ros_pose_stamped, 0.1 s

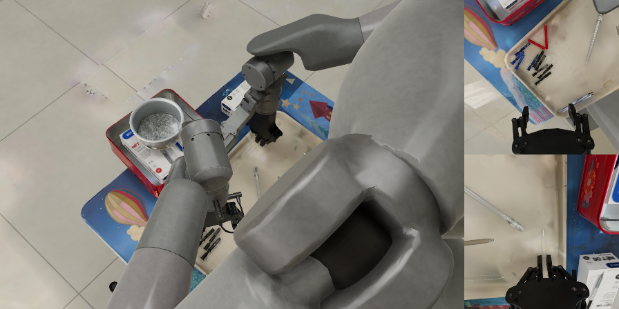R 330 -120 30, 0 0 -100, 100 1 0, 7. L 229 135 138, 0 0 -100, -53 -85 0, 70. Camera -33 368 1003, 34 -37 -86, -73 -68 0
right_pose: {position: {x: 0.3298, y: -0.1199, z: 0.0302}, orientation: {x: -0.704, y: -0.710, z: 0.000, w: 0.001}}
right_gripper: {position: 0.0071}
left_pose: {position: {x: 0.2294, y: 0.1351, z: 0.1379}, orientation: {x: 0.961, y: -0.275, z: 0.002, w: 0.000}}
left_gripper: {position: 0.0704}

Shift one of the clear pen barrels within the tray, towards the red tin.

right_pose: {position: {x: 0.3317, y: -0.1191, z: 0.0233}, orientation: {x: -0.704, y: -0.710, z: -0.001, w: 0.001}}
right_gripper: {position: 0.0000}
left_pose: {position: {x: 0.2293, y: 0.1350, z: 0.1378}, orientation: {x: 0.961, y: -0.275, z: 0.002, w: -0.001}}
